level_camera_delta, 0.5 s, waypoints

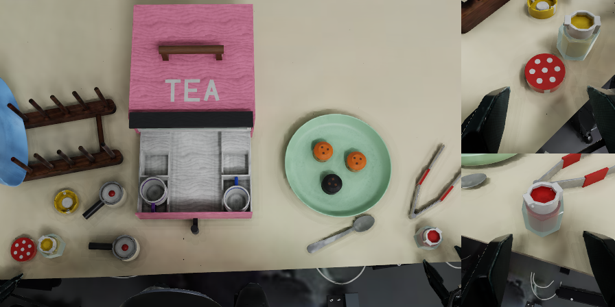R 364 901 66, -29 48 83, 95 1 33, 57. L -384 894 55, 51 61 60, 76 1 -65, 62. Camera 930, 0 96 27, 100 0 0

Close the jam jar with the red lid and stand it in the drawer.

R493498498499509486501 L502500500499485501499
